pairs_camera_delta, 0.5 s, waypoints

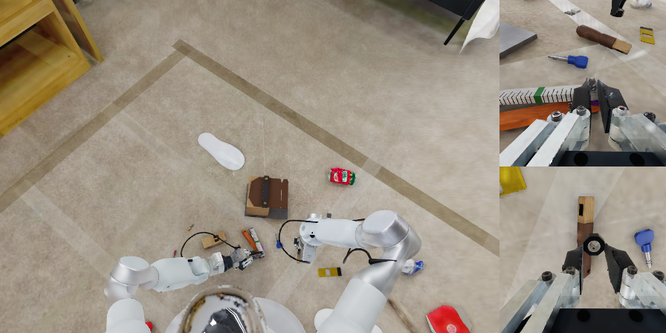R 220 351 1440, -3 42 91, -99 -15 4, 21. L 49 376 1461, 87 -11 47, 36 81 -47, 9. Camera 1531, 2 -43 -90

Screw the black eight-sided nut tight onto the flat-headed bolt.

R: position x=+0 y=+0 z=+0 grip=-21 | L: position x=-2 y=-2 z=+5 rotation rx=+4.2 ry=+5.3 rz=-2.7 grip=-2
